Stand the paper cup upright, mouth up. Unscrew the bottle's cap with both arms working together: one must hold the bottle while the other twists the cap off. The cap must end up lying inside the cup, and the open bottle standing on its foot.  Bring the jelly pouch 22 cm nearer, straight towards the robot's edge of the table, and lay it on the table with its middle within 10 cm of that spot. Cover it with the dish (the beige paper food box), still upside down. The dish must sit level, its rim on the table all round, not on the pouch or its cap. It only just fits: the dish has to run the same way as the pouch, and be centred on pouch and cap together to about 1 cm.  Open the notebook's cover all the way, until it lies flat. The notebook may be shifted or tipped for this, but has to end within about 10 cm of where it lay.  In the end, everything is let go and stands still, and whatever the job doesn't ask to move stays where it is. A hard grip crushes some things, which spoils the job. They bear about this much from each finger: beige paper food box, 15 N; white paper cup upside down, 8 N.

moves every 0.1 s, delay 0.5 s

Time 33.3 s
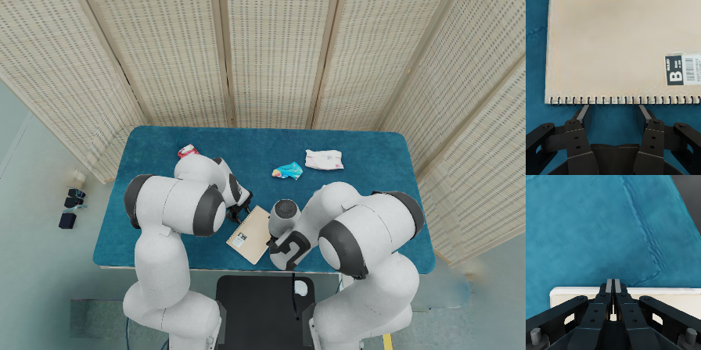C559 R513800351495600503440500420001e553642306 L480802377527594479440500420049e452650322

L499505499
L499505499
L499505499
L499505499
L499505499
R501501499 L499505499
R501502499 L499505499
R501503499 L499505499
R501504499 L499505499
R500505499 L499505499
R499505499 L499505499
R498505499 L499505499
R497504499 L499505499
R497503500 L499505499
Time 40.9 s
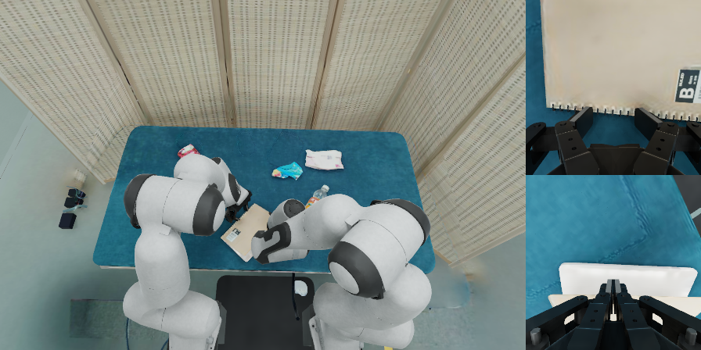C559 R506790354479597512438496421001e555639297 L479802379527595481441501420049e452650322

R505494508504498498499 L504503492
R505494508504498498499 L504503492
R501487511504498498499 L504503492
R496480514504498498499 L504503492
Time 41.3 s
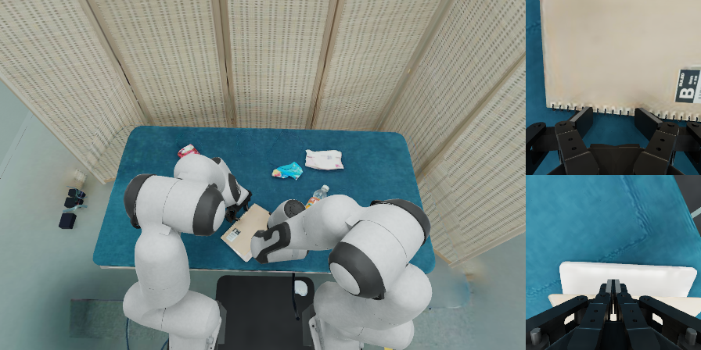C559 R506790354479597512438496421001e555639297 L479802379527595481441501420049e452650322

R489473518504498498499 L504503492
R484467522503498499499 L504503492
R477466526503498499499 L504504491
R474467526502497499499 L504503491
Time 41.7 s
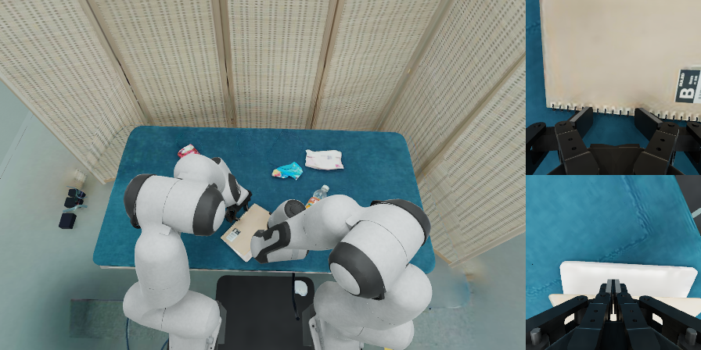C559 R506790354479597512439496421001e554639297 L479802379527595481441501420049e452650322

R476474521 L500497494
R482481516 L495490498
R486487513499500497499 L485475506
R488490511498500497499 L475462513
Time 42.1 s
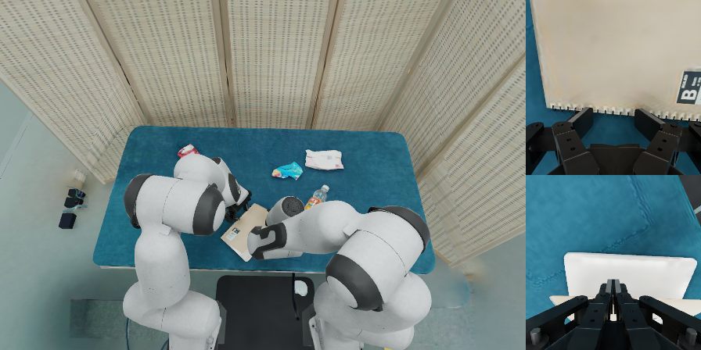C559 R503785357479597514438498422001e552638292 L479802379527595482441501420049e452650322

R487493510498500497499 L461448522
R485495510497500498499 L451438529
R484497511497500498499 L443433534
R483499512497500498499 L440433535497499500500
